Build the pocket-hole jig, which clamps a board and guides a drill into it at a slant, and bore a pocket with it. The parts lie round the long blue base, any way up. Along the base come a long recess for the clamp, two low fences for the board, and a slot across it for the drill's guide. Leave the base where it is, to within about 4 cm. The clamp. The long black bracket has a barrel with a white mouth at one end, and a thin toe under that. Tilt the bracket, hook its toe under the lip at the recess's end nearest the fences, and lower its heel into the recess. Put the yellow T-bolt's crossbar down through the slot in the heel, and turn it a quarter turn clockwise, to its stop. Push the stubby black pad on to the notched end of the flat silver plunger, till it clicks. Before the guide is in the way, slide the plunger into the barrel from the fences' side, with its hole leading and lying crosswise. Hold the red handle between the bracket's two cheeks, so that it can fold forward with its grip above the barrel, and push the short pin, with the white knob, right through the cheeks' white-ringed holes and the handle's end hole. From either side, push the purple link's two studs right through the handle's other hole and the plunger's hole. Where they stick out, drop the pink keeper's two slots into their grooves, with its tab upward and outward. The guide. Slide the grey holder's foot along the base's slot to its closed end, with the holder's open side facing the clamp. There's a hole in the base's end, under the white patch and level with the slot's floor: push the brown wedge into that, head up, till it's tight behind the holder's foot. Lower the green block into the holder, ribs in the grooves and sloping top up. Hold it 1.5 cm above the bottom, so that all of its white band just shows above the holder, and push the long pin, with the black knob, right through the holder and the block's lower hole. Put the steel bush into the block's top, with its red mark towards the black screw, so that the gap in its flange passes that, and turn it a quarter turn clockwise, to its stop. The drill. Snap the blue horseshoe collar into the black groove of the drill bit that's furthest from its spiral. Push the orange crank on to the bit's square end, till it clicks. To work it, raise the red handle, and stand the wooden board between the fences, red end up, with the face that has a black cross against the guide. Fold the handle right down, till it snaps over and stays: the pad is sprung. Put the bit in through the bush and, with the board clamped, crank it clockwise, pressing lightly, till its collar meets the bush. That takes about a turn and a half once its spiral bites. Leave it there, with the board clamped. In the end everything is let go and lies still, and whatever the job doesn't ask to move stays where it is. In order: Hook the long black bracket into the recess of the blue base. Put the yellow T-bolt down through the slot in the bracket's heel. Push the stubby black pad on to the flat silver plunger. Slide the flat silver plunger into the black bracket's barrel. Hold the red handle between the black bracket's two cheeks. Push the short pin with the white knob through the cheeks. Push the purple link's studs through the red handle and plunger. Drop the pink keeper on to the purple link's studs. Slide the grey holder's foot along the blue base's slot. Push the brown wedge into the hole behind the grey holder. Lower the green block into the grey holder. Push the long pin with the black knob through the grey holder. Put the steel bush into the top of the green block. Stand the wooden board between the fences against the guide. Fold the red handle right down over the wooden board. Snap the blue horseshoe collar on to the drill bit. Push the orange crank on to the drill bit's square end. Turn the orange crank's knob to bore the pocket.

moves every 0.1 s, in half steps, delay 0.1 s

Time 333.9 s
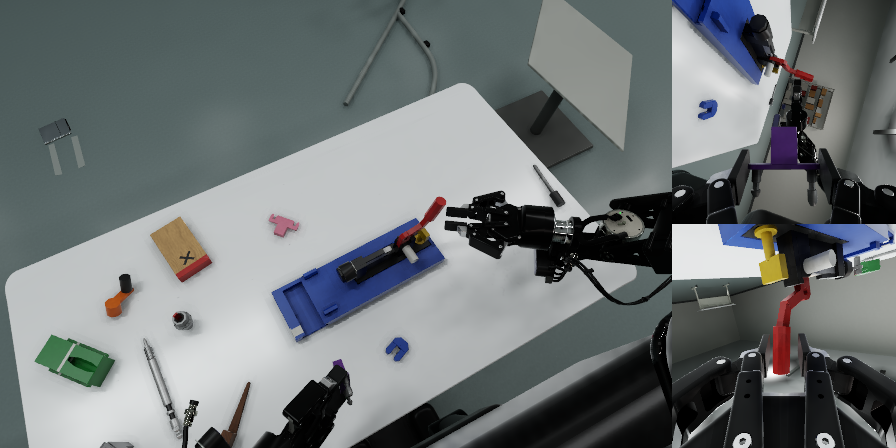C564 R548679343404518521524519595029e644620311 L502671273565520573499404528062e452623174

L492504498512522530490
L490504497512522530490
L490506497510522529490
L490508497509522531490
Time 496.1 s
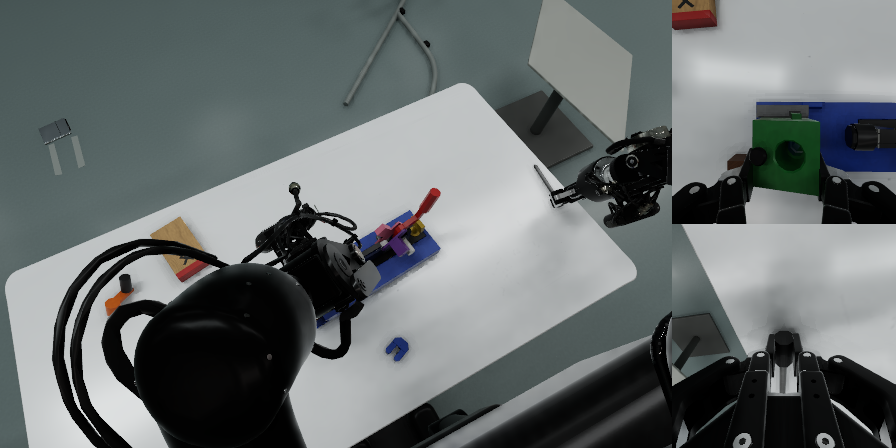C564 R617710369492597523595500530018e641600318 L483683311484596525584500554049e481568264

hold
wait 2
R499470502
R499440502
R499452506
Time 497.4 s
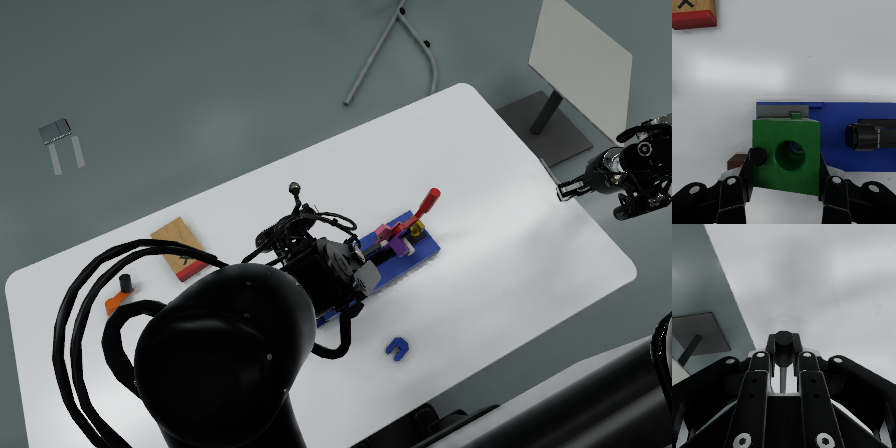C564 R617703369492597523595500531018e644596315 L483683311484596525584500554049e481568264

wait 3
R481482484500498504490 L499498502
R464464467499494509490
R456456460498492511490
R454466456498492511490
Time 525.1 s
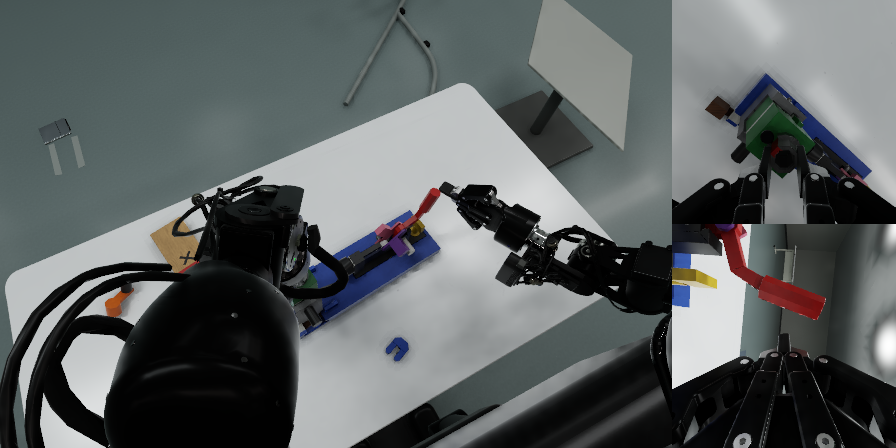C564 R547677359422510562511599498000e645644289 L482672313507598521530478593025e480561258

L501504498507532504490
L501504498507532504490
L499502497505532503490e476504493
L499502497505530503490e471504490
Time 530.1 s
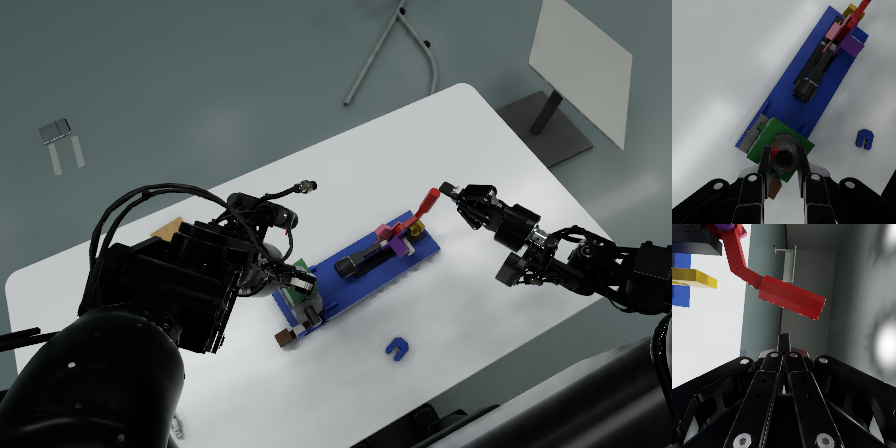C564 R547677359422510562511599498000e645644289 L482672313530592527589483459025e463566253

L500502500499500502513
L498502499500500500511
hold
hold
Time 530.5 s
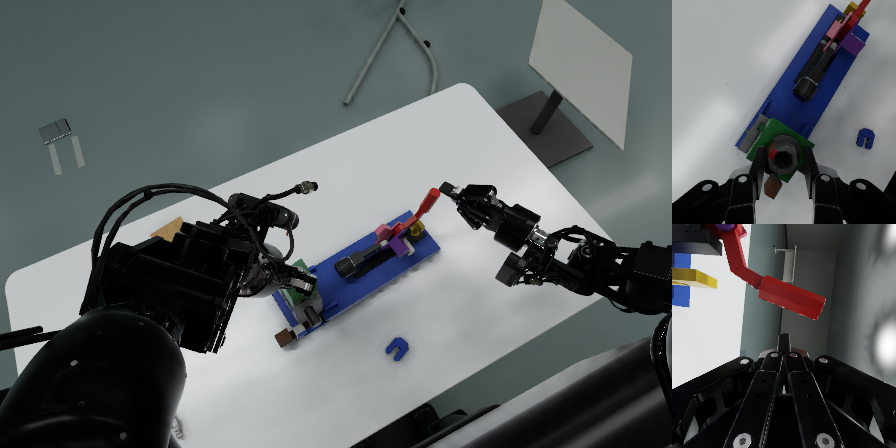C564 R547677359422510562511599498000e645644289 L482672313529592527590483459037e463566253

hold
hold
L492472493
L484446484
L458450484502494504500
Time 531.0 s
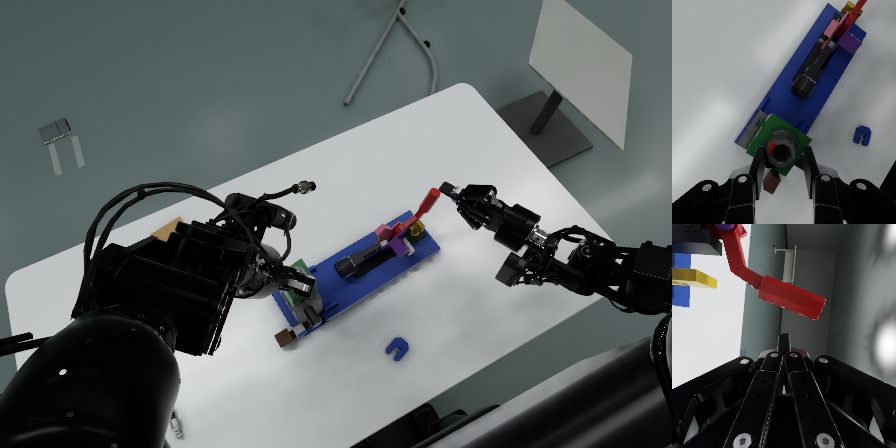C564 R547677359422510562511599498000e645644289 L481667311530592526589483458037e462564250

L437468484506490506500
L442482484504490505500e462498454
L441490493506486506540e459506455
L435500496509480505540
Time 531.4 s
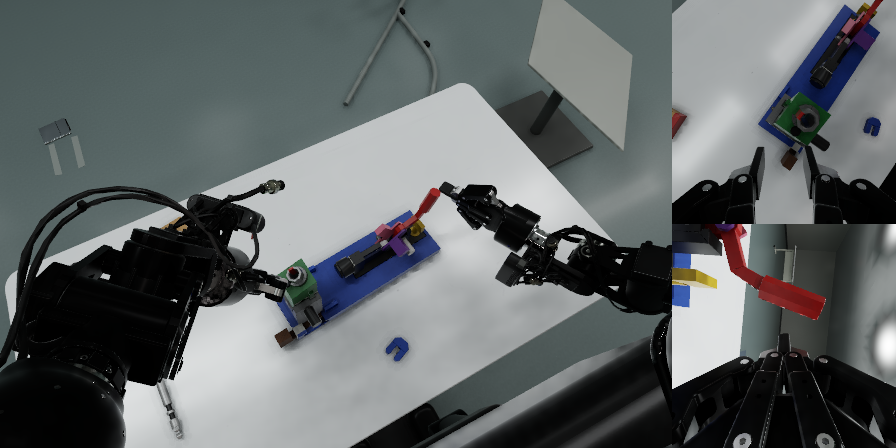C564 R547677359422510562511599498000e645644289 L469663308523592531593488465049e458561242

L431506491509480508538
L430512493511476509519
L429514498511474509508
L448512497508480507500
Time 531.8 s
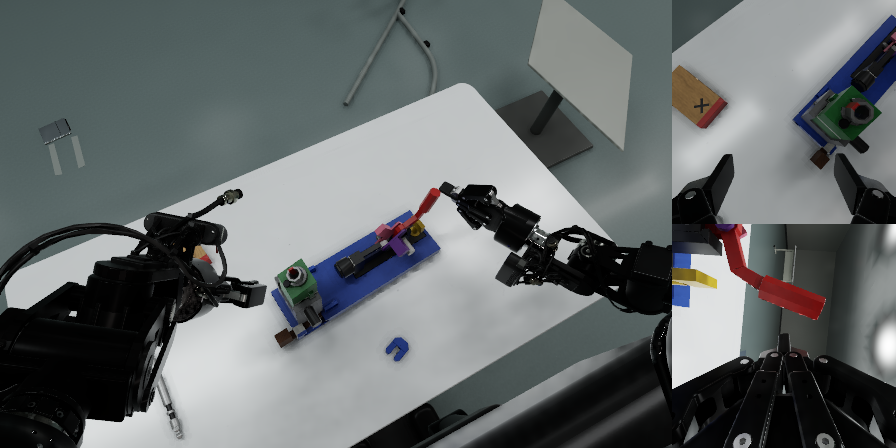C564 R547677359422510562511599498000e645644289 L454665308511591541598497480087e453563236

L449518500512478507500
L440524504515472509500
L458522496509482505500
L465522500510482503500
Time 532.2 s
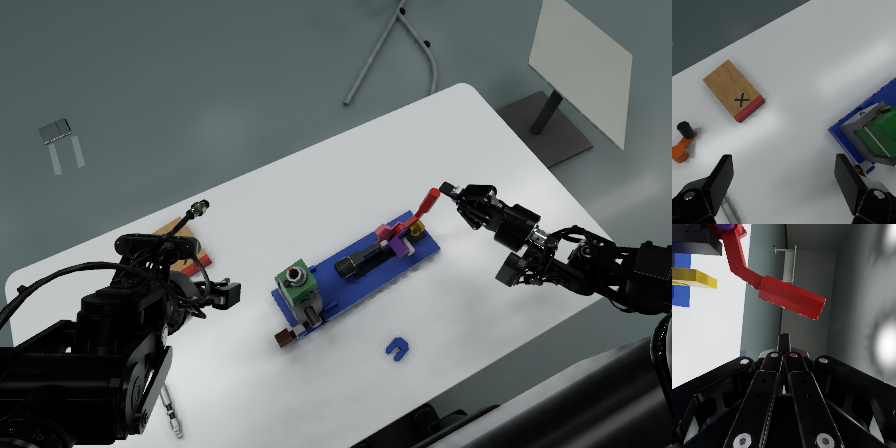C564 R547677359422510562511599498000e645644289 L444668308499587549600503495087e450566234

L454526507517474507500
L452538506518470508500
L459542506518470508500
L467544508519472507500e481552517
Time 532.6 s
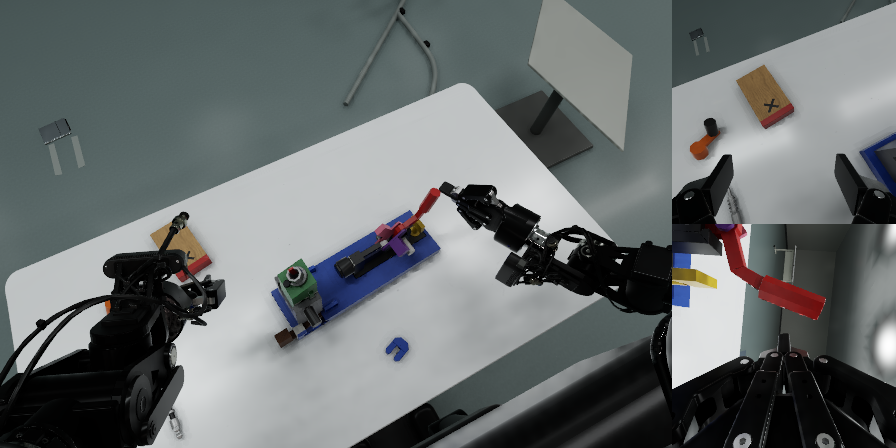C564 R547677359422510562511599498000e645644289 L434674311482579559598509517087e447572236

L476548509520474505500e482560522
L483552509520472505500
L487556511520474505500
L498560515522476506500
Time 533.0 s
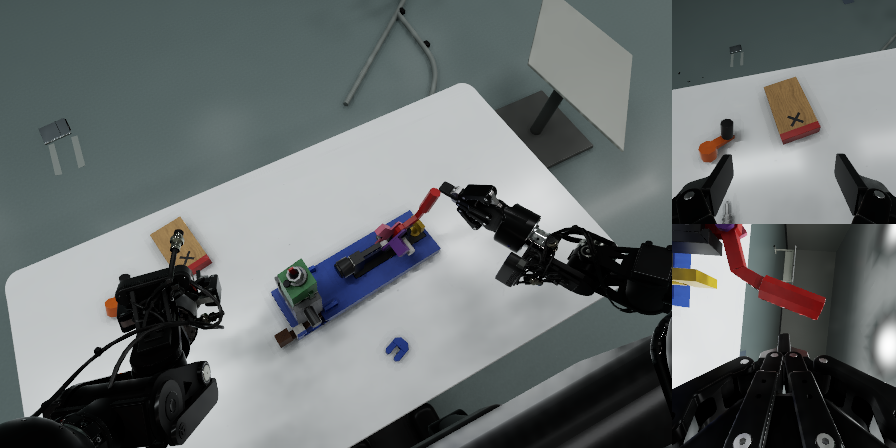C564 R547677359422510562511599498000e645644289 L429682315467567567592509537087e445585242

L502564515525474505500
L514570520523478504500
L517568519521480503500
L518550513515486502500e514586508
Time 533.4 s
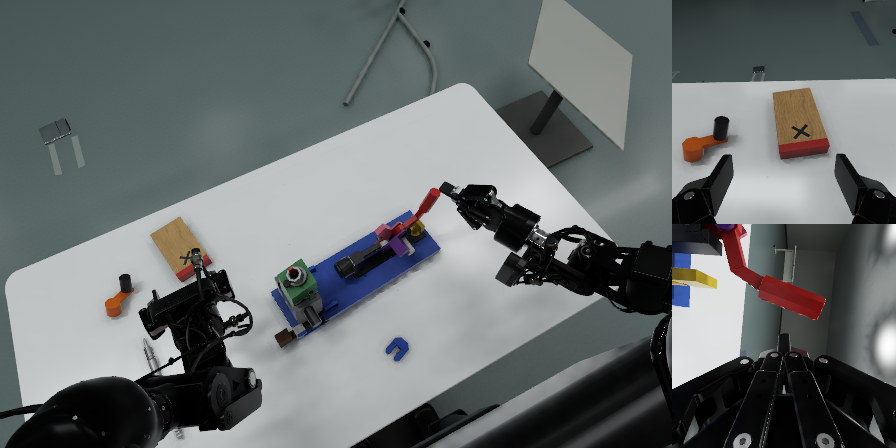C564 R547677359422510562511599498000e645644289 L429693320452552571584505554087e448602250

L513542510509492501500
L504534514507492500500
L505530515506494501500
L506524513506496501500
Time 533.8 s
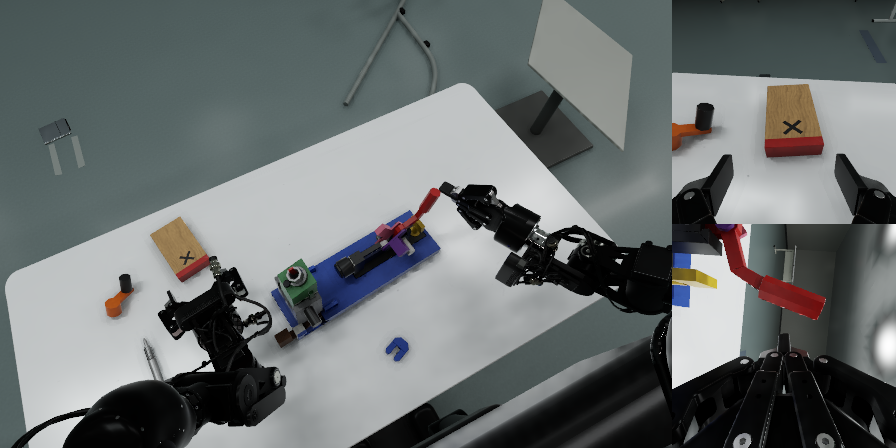C564 R547677359422510562511599498000e645644289 L431699323448547571581503558087e450615250

L505520508504496500500
L501516505504496500500
L502514508
L501514505503496499500
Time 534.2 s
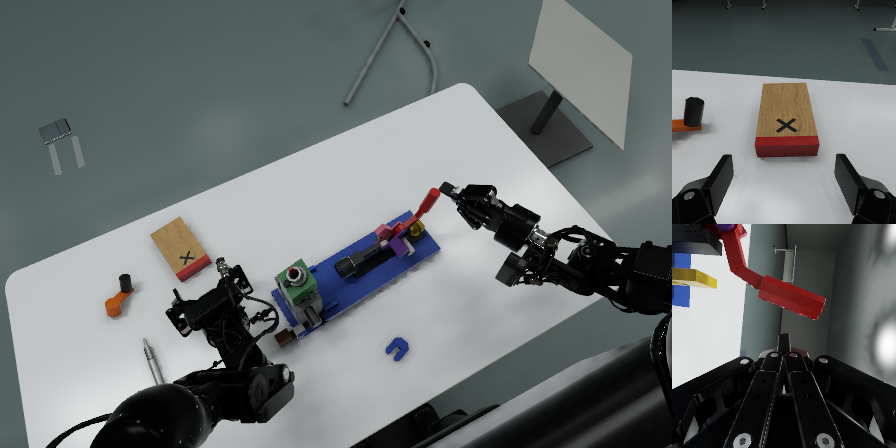C564 R547677359422510562511599498000e645644289 L431703324446545571580501560087e452621250

L503512507504496500500
L503510507
L502508501
hold
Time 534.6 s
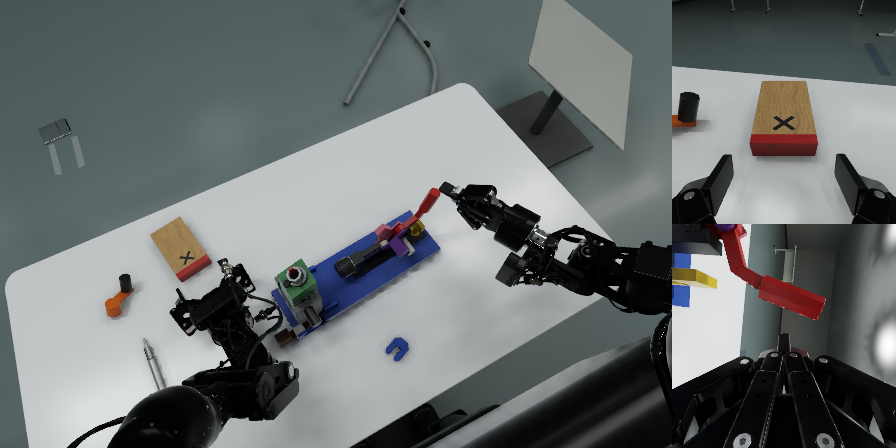C564 R547677359422510562511599498000e645644289 L431704326445543571579500561087e454625250

hold
hold
L490508513
L481514524
L481516524
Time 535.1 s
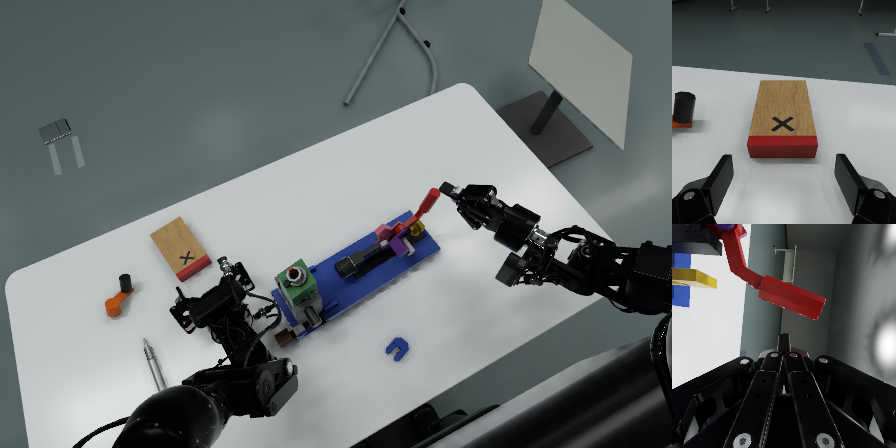C564 R547677359422510562511599498000e645644289 L430706328445543571579500561087e455626250

L489512514
L491508511
L491508511
L491506511
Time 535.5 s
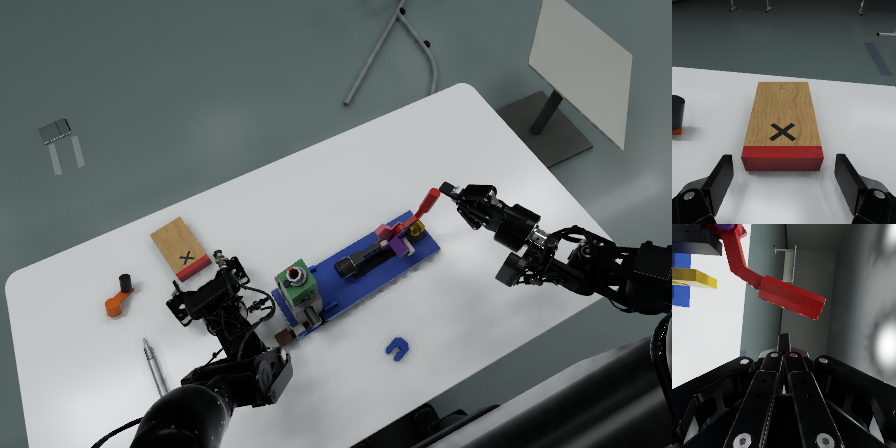C564 R547677359422510562511599498000e645644289 L427708331445543571579500561087e457629250

L492508509
L491506511e505518491
L492508509e506518490
L491508504
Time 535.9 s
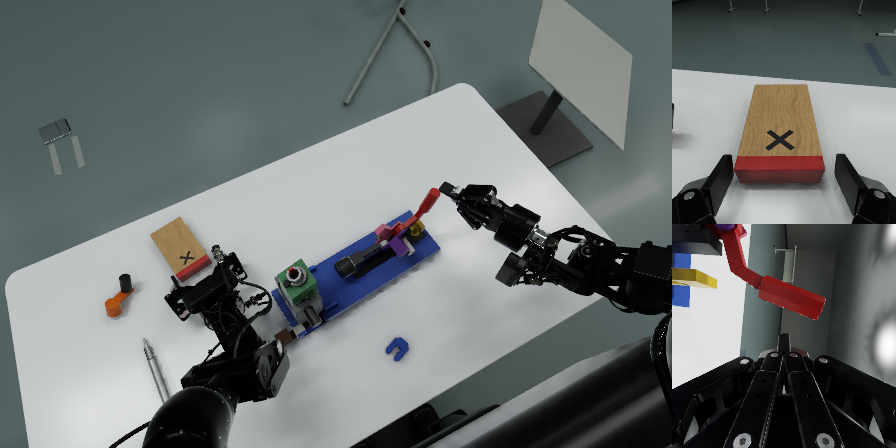C564 R547677359422510562511599498000e645644289 L426709333445543571579500561087e458632250

L497504501
hold
hold
hold
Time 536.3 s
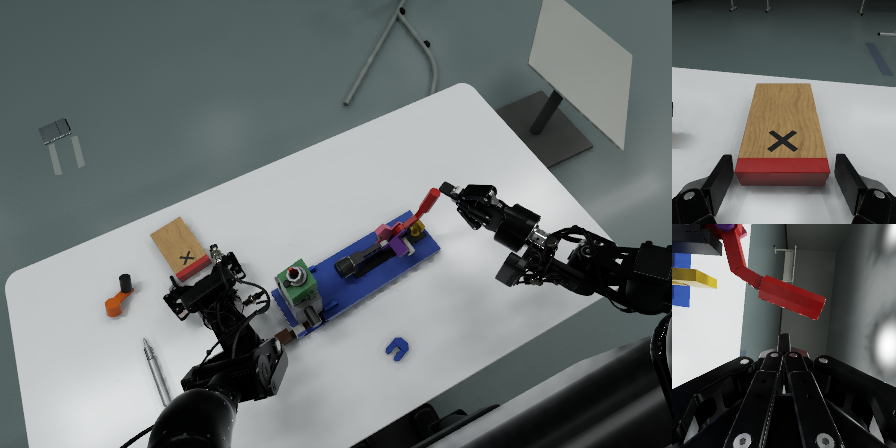C564 R547677359422510562511599498000e645644289 L425709334445543571579500561087e459633249

hold
L500500500500500500460
L500500500500500500460
L500500500500500500460
L500500500500500500460
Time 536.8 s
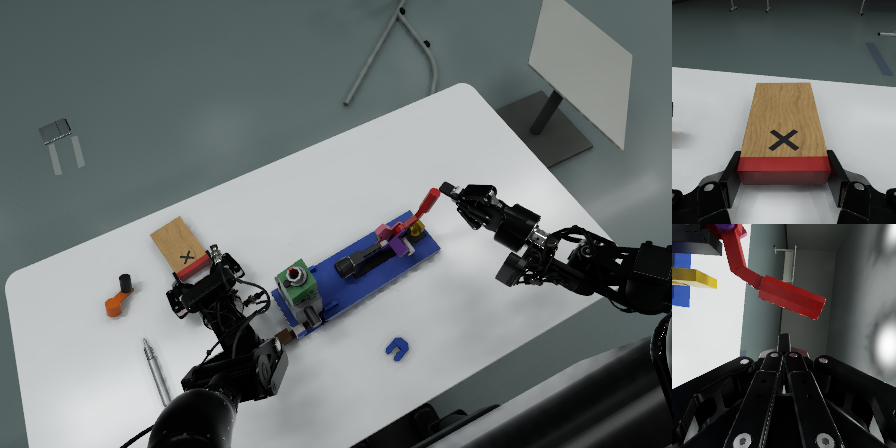C564 R547677359422510562511599498000e645644289 L425709334445543571579500561071e459633249

L500500500500500500460
L500500500500500500460
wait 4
L500484500
L500470500
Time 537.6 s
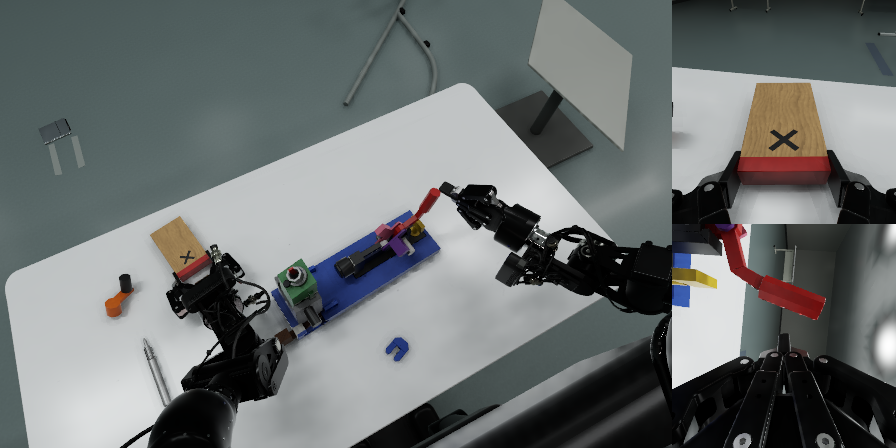C564 R547677359422510562511599498000e645644289 L426709333445544571579500562071e458631249

L497458505
L494454506
L497470505
L497484505
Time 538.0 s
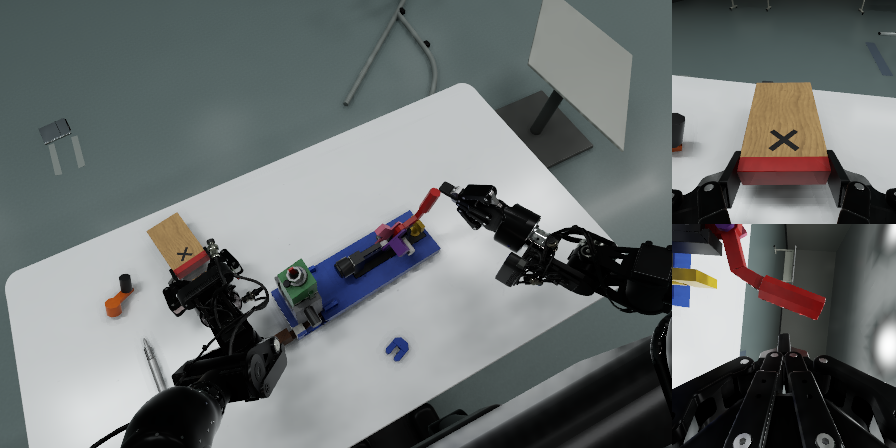C564 R547677359422510562511599498000e645644289 L425703333445544571579500562071e455627249

L498494503
L496494502
L496496502
L498496503
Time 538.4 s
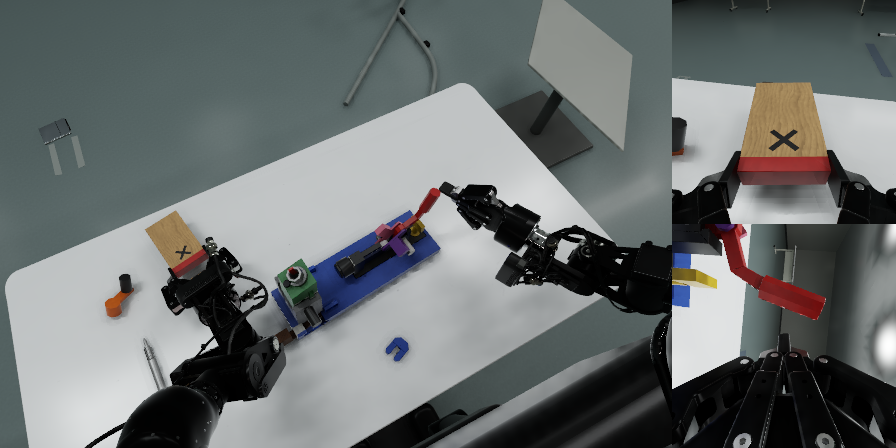C564 R547677359422510562511599498000e645644289 L425702333445544571579500562071e454626249

L499496502
hold
hold
hold
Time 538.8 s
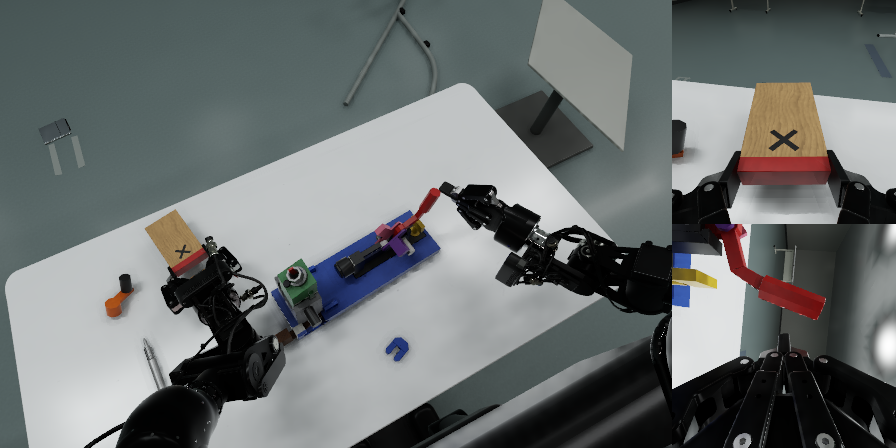C564 R547677359422510562511599498000e645644289 L425702334445543571579500561071e453624249

hold
L500472500
L500442500
L521420515502498489490
L544414524504498477490
L563420531505498468490
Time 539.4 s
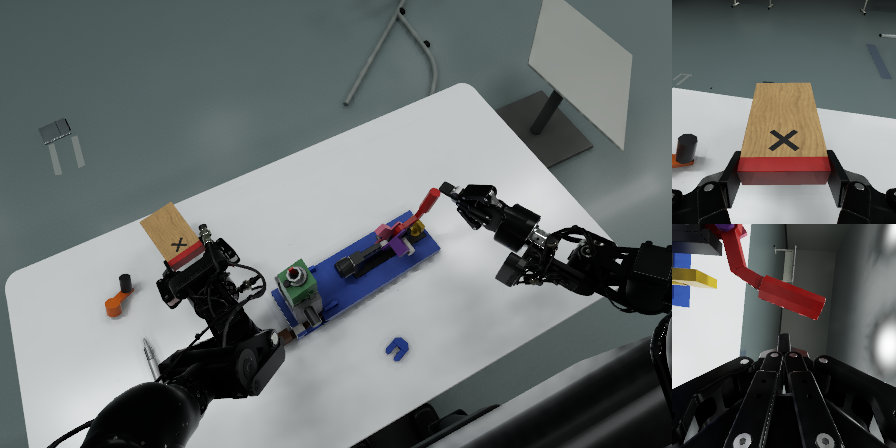C564 R547677359422510562511599498000e645644289 L430689335447548571578493562071e449615249

L563434528504494465490
L564444526505492464490
L564450522504492463490
L561458518501492463490e505456512
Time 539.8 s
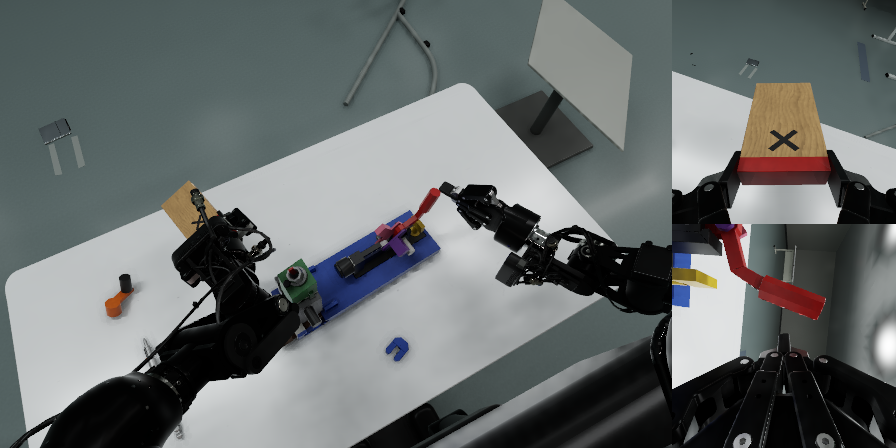C564 R547677359422510562511599498000e645644289 L442678339457559568569473567071e447606249

L560460520502492466490e508458514
L559460519502492469490
L561466515500492465490
L559472510498490464490
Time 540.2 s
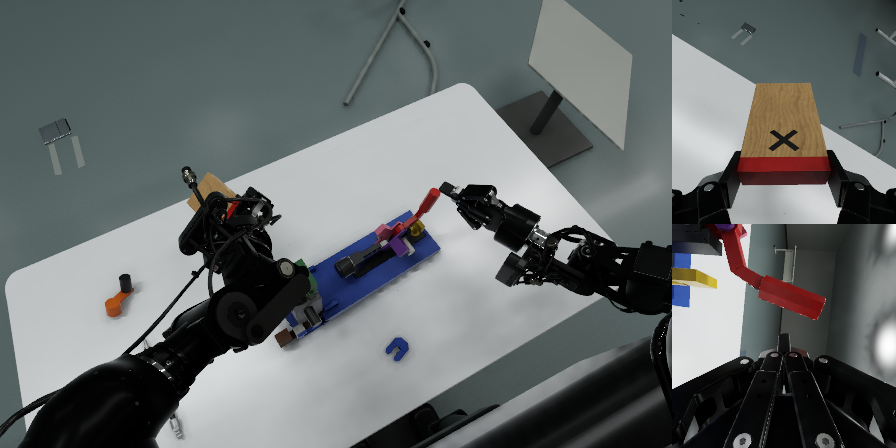C564 R547677359422510562511599498000e645644289 L454672342469569565555457572071e448600251

L554472507499488467490e510470511
L553476506496486467490
L553476506496488467490
L552480503496486467490
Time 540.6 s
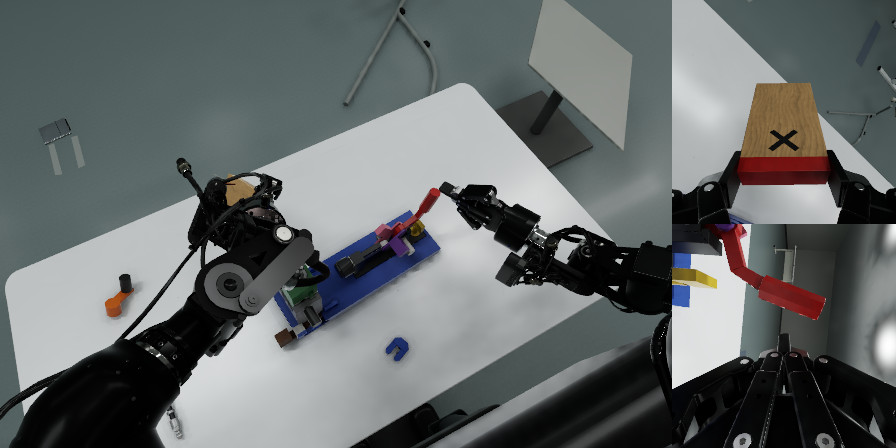C564 R547677359422510562511599498000e645644289 L465668342480577560535448578071e450595253

L549484496493486468490
L547486495493486468490
L544486496493484468490
L542490492492484470490
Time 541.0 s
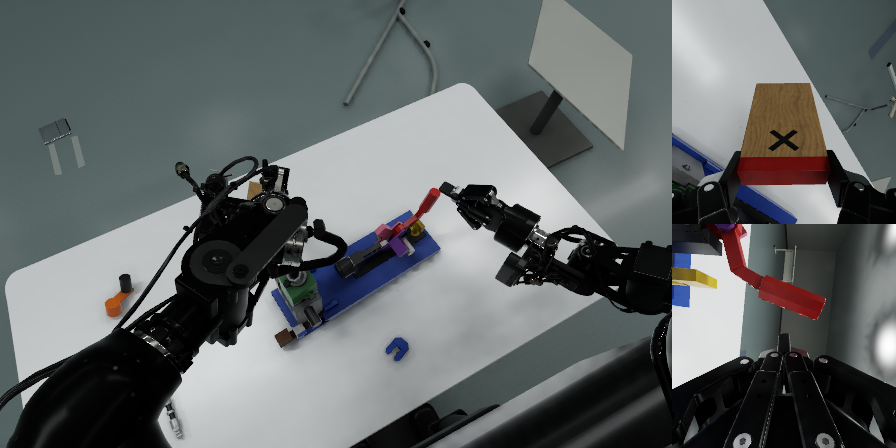C564 R547677359422510562511599498000e645644289 L474666340493584554513447584071e451593254

L541490489491484472490
L540494487490482471490e509484505
L539496486488482470490
L533498484486484473490
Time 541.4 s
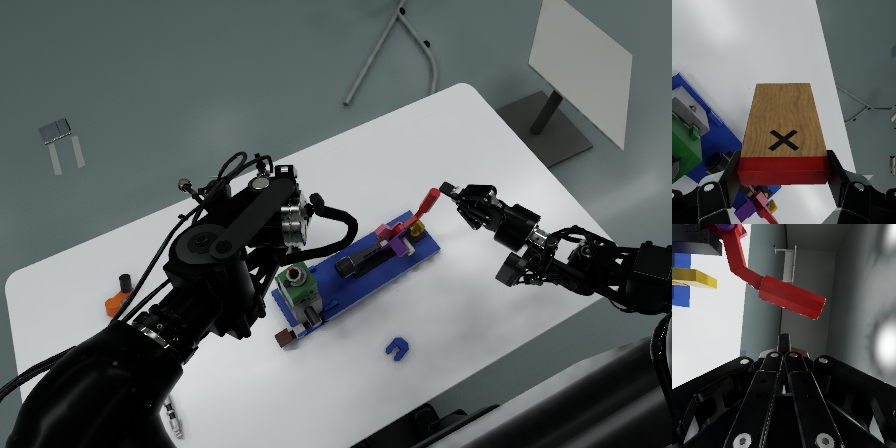C564 R547677359422510562511599498000e645644289 L482665337505588547491454588071e452591254

L533502480486482473490
L529504478486482473490
L529508475484482472490
L522512471483480474490
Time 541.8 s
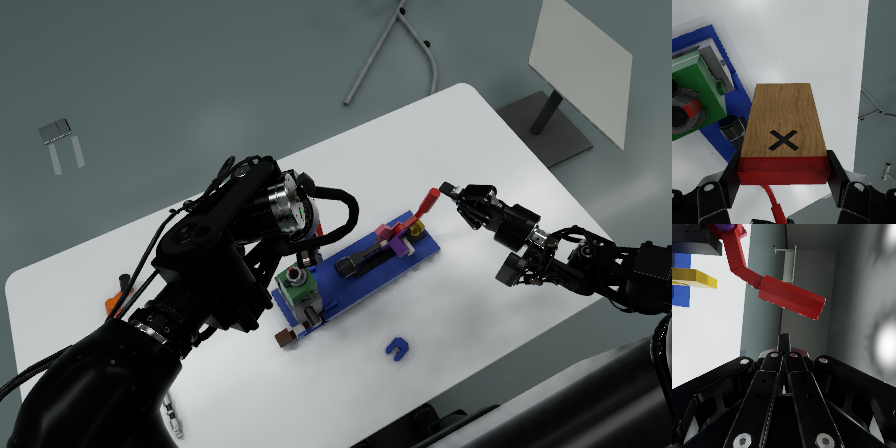C564 R547677359422510562511599498000e645644289 L489665332518591538471468590071e452591254

L518516469482480475490
L518522466480482474490e496498495
L512524468481482477490e498496496
L502514480488488488490
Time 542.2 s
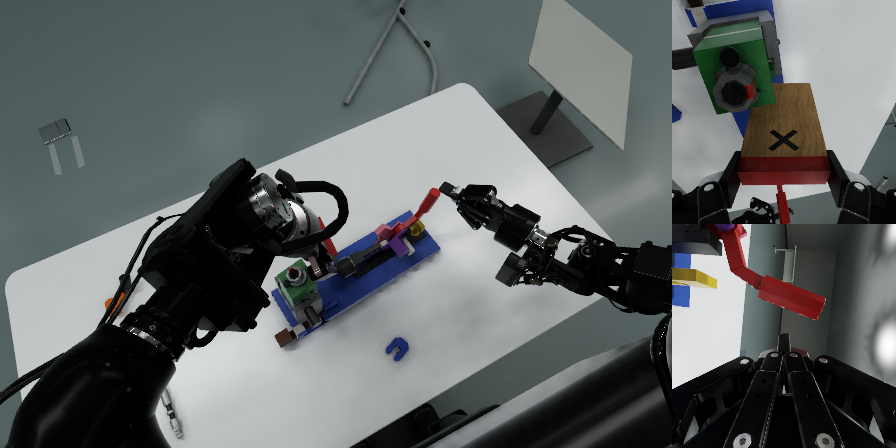C564 R547677359422510562511599498000e645644289 L493669325530591528454488588071e451592253

L499514486492494493490
L501520487493494491490
L499520486493494491490e503490499
L500516488494496494490e505482503
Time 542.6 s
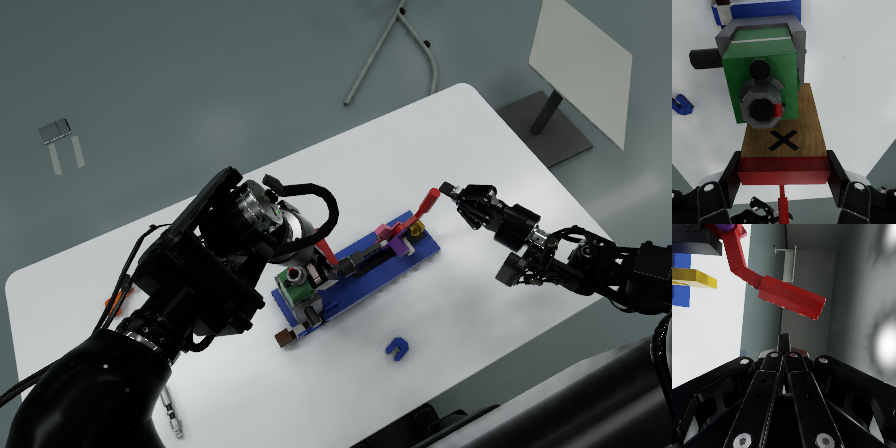C564 R547677359422510562511599498000e645644289 L493673322534591525450495586071e450592253

L497510493497496498490
L503510495
L503514490496498495490
L502514489494496494490e507484504
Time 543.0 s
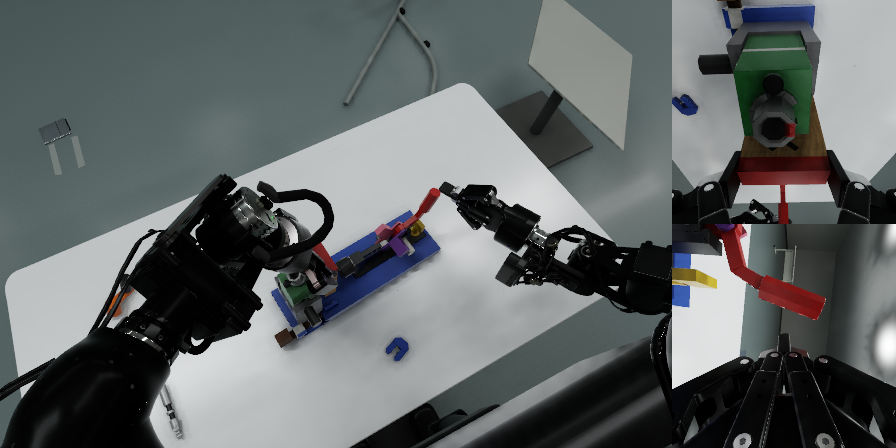C564 R547677359422510562511599498000e645644289 L492675321534591523448498585071e451590253

L501510494498496496490e510478506
hold
L504498500
L504498500
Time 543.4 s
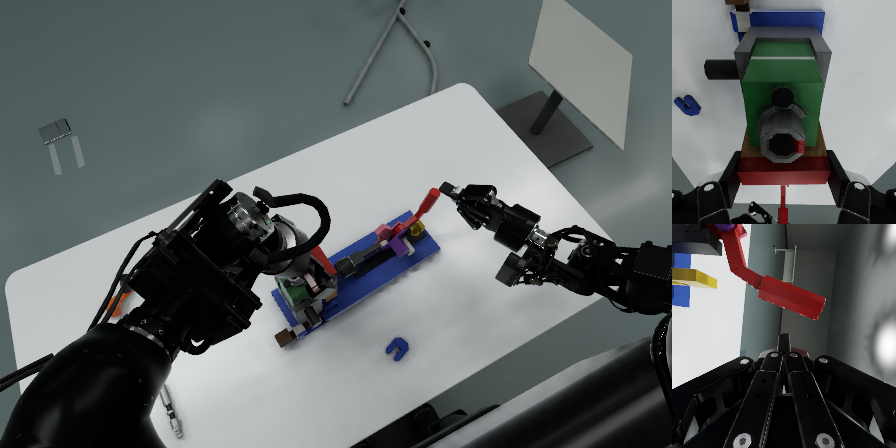C564 R547677359422510562511599498000e645644289 L492676320535591523446499584071e452588253

L504498500
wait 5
L497506498
L493510496
L492510493
L491510495
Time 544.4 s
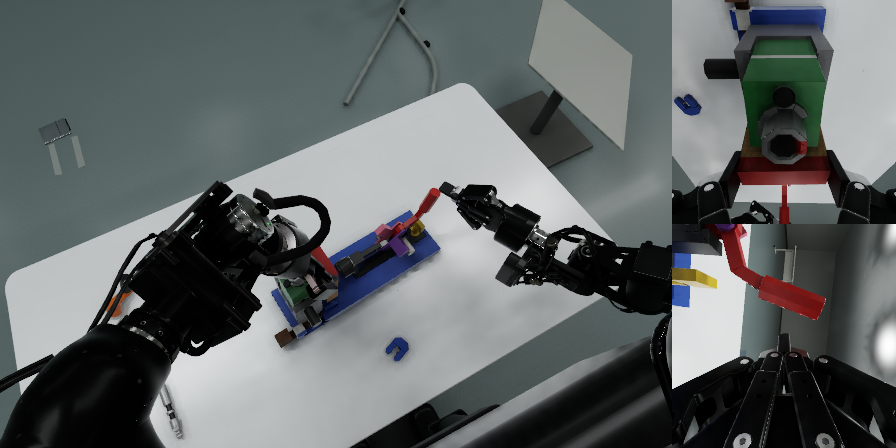C564 R547677359422510562511599498000e645644289 L492677319536591523447499585071e452588253

L491512495e505488503
L491514495e507488504
L492508498
L496508500
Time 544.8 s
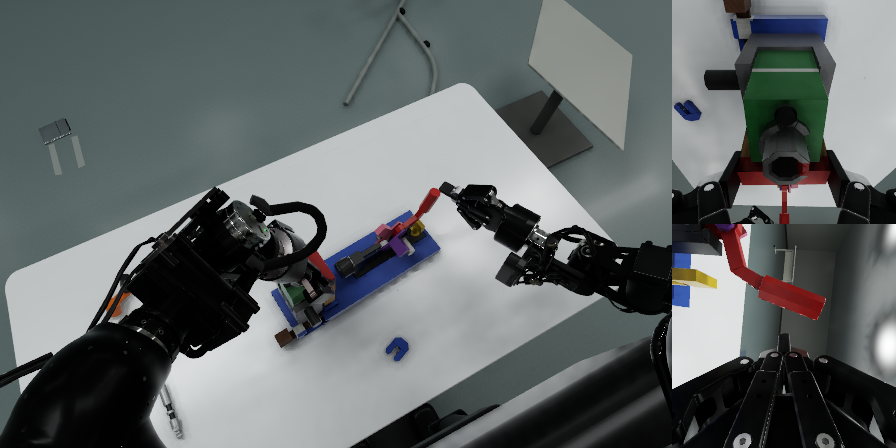C564 R547677359422510562511599498000e645644289 L491679319536591523446499584071e452587254

L497510498
L497508498
L497504498
L498504499
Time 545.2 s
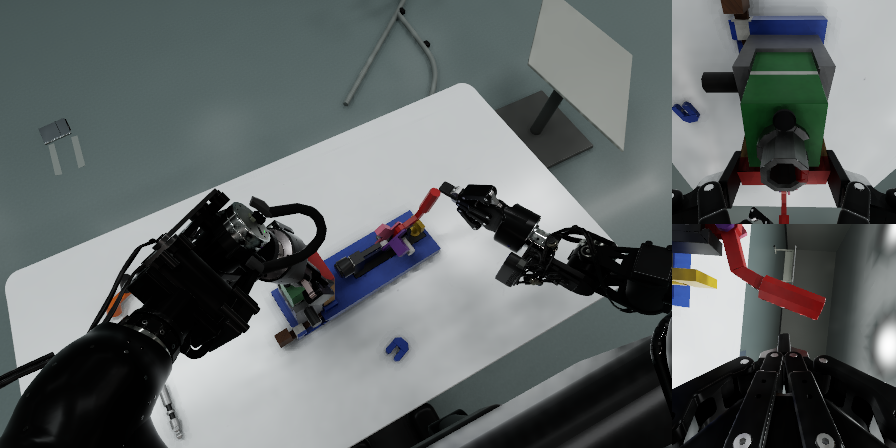C564 R547677359422510562511599498000e645644289 L491680319536591523446499584071e452588254

L498504499
L497504498
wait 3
L498504499
L498508499
L497510498
L498508496
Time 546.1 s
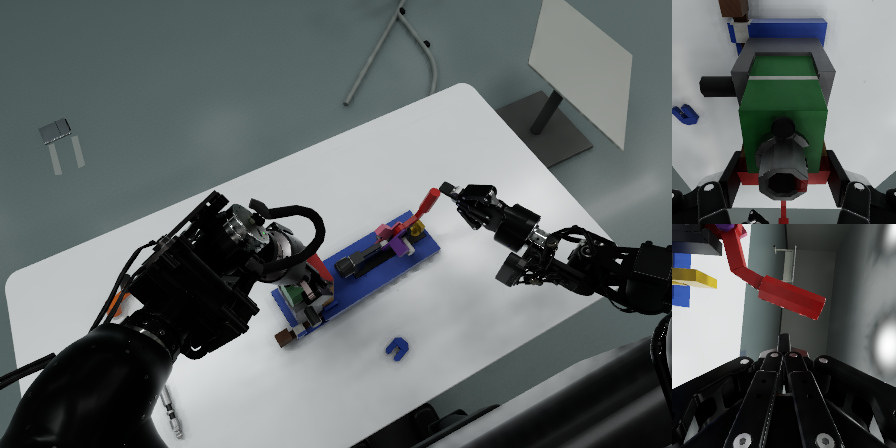C564 R547677359422510562511599498000e645644289 L490681319535591523446499584071e452588254

L499504497
hold
hold
hold
L499500497500500500514
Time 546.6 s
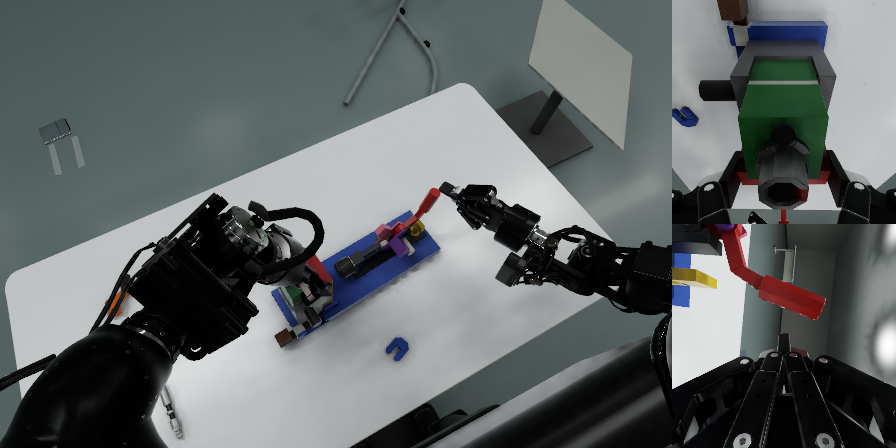C564 R547677359422510562511599498000e645644289 L490681318535591523446499584071e452588254

L498500499500500500512
L500500500500500500510
hold
hold
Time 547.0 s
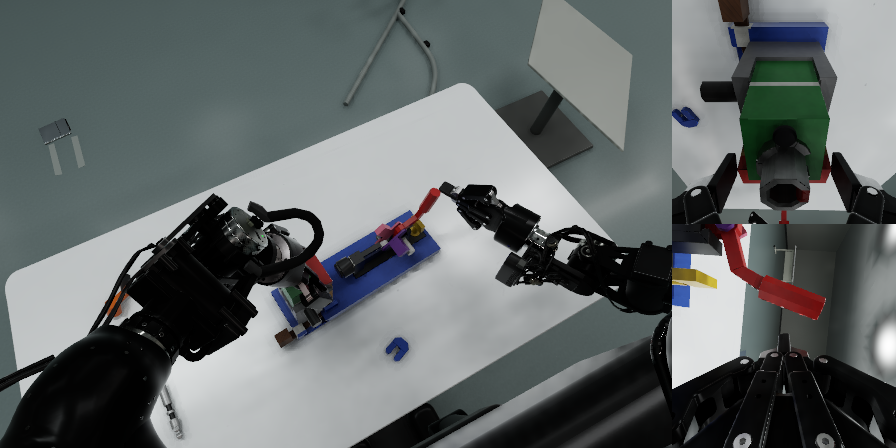C564 R547677359422510562511599498000e645644289 L490681318535591523446499584081e451588253

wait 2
L490474494
L480446486
L470428487
L470428487
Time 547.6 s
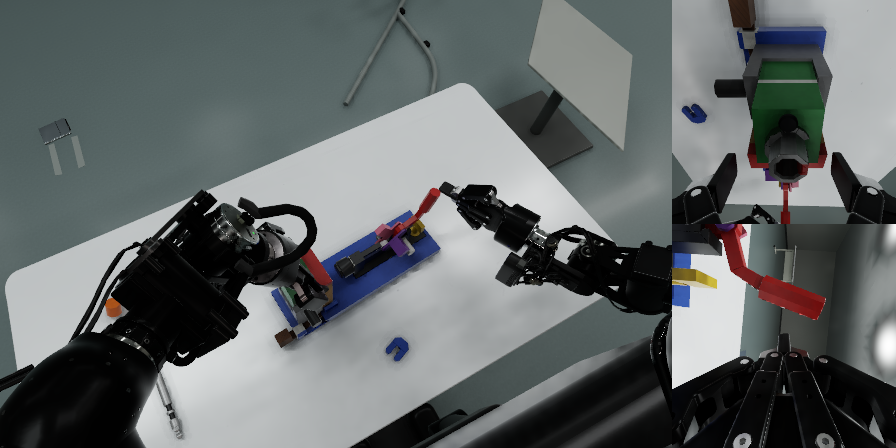C564 R547677359422510562511599498000e645644289 L487673316536591523447500585081e450584249

L457446482507502509460
L445462475511506516460
L446484470514510524465e493458456
L449496472515514530485e497460461
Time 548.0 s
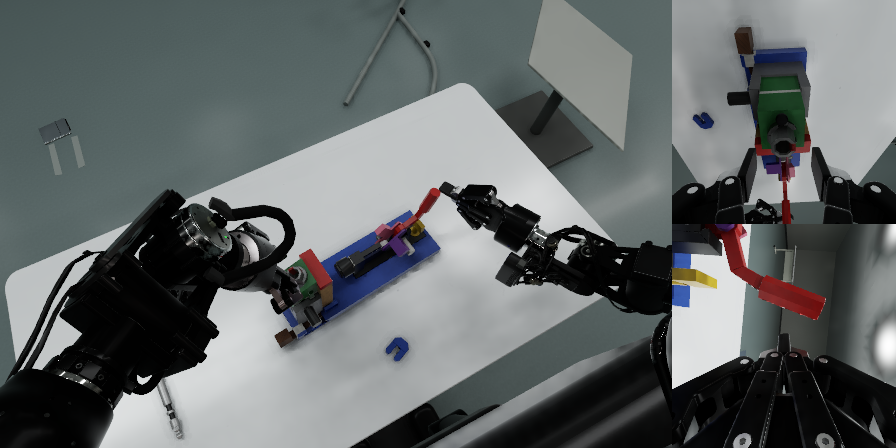C564 R547677359422510562511599498000e645644289 L477666311527592527451489586041e447576241

L456504472515518530495
L458506473516518528500
L461510472513518529500
L462510473513520529500
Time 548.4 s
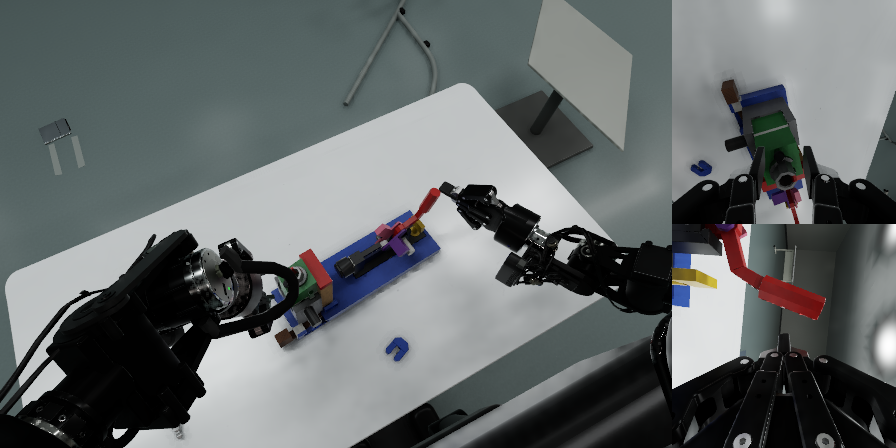C564 R547677359422510562511599498000e645644289 L468668305510593535467470590037e446572234

L462512473512524526500
L462512470511524525500
L462514470509526524500
L463514471507528523500
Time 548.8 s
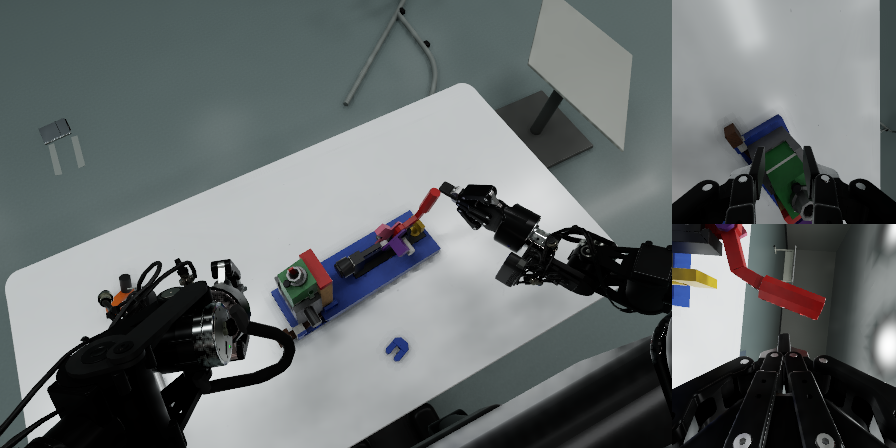C564 R547677359422510562511599498000e645644289 L460671300499591542492458590037e444571229

L463516471504528521500
L463516471502530520500
L461518472500530519500
L462518470499532518500
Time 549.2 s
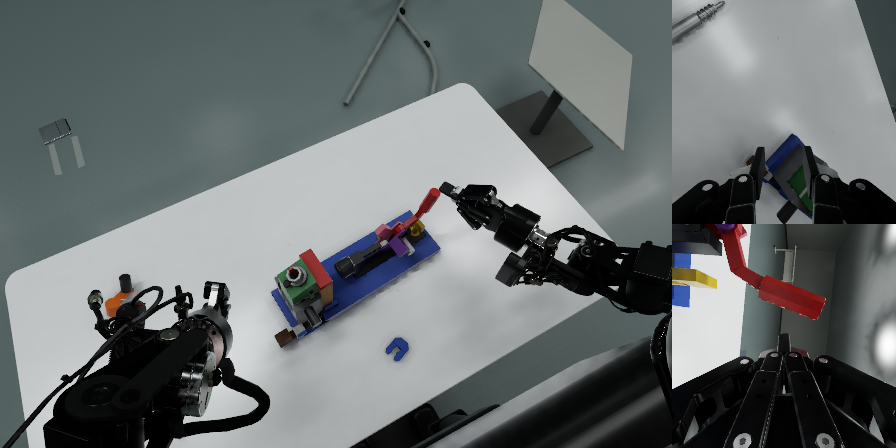C564 R547677359422510562511599498000e645644289 L452675294495589545519457588037e443571224

L462520470496532514500
L459520471495532513500
L458520473491532511500
L459522471489532510500
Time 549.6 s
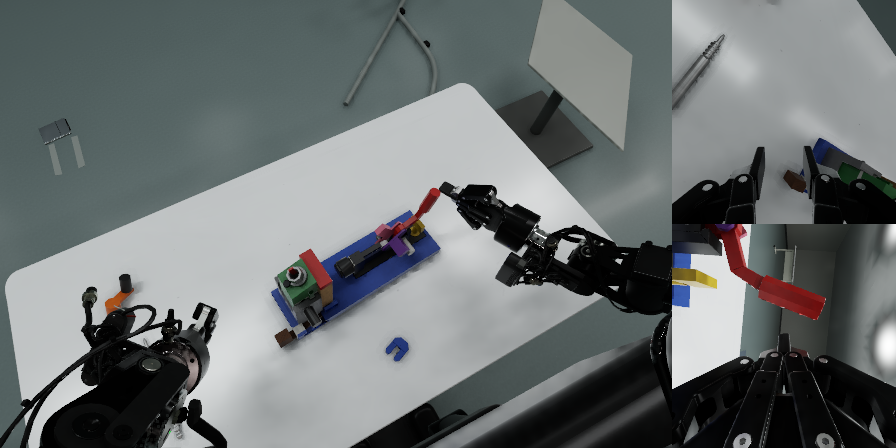C564 R547677359422510562511599498000e645644289 L445679288497591542546464581037e442572221

L459524471486532508500
L458526468482532508500
L459526471480530507500
L462526470479528504500
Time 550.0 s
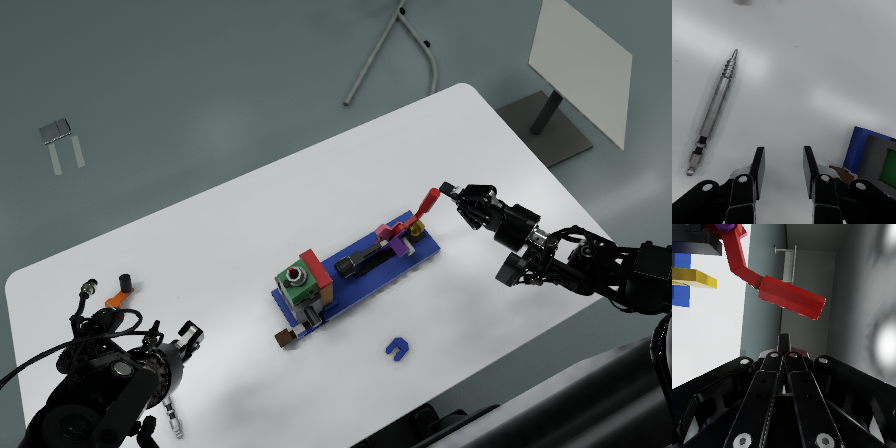C564 R547677359422510562511599498000e645644289 L437684282501595531566476571037e442573224

L460528469476528502500
L460530469473526503500
L462534470471524502500
L469532474474520501500
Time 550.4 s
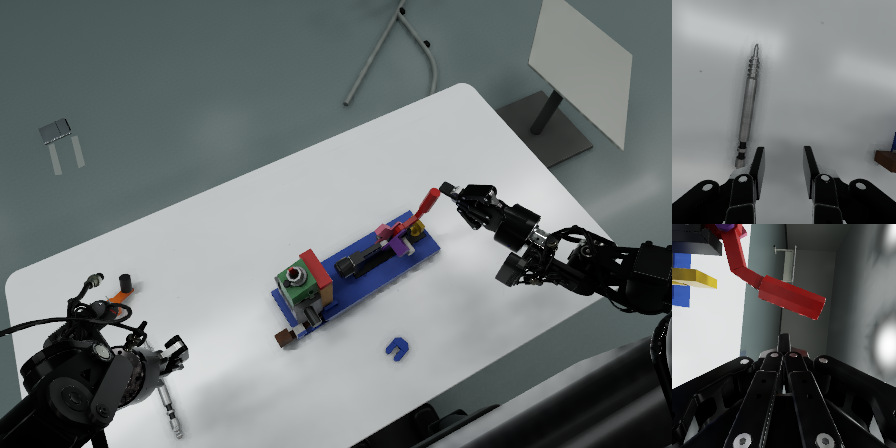C564 R547677359422510562511599498000e645644289 L430690276505599512579489560037e442576231

L478524482481514500500
L487522487486508501500
L489522491488506500500
L492520493491506499500
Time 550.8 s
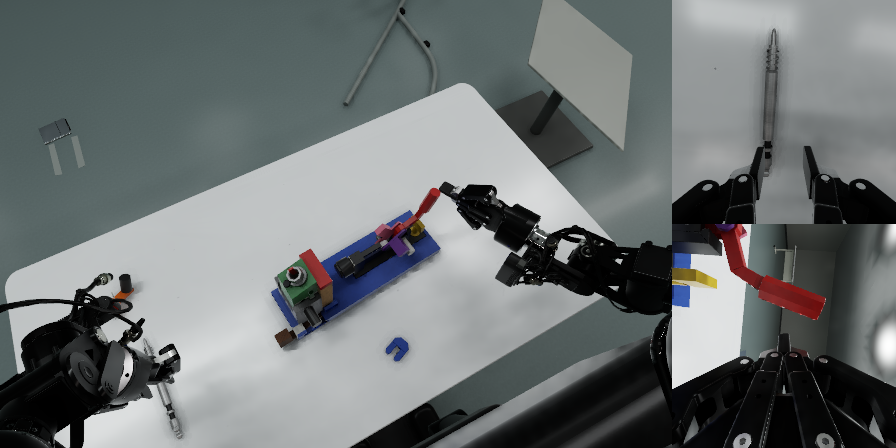C564 R547677359422510562511599498000e645644289 L426695273505600500584496555037e443581238

L492516493493504500500
L494514494493504500500
L494514494494504499500
L494514494496504500500
